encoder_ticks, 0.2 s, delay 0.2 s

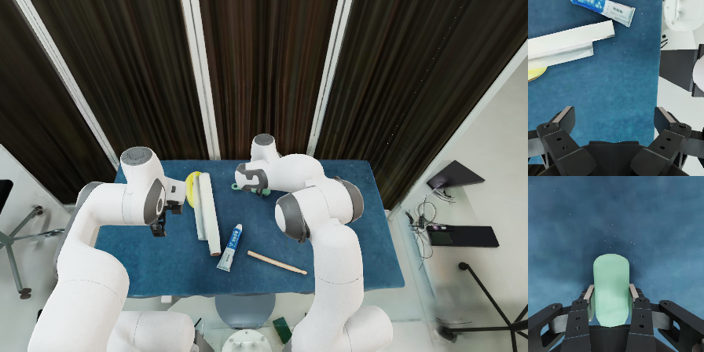R joints 13 39 5 -103 -3 141 71, 617 -48 27, -2 2 -100, -99 12 2, 33. L joints 0 -40 0 -153 1 112 45, 328 252 304, -2 2 -100, -100 1 2, 85. Camera -121 -27 1234, 56 -3 -83, 0 -100 3
2196,2491,2108,872,2017,3657,2856,33,2053,1595,2043,308,2058,3319,2561,85

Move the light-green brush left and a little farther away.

2210,2509,2095,894,1997,3660,2868,0,2053,1595,2043,308,2058,3319,2561,85
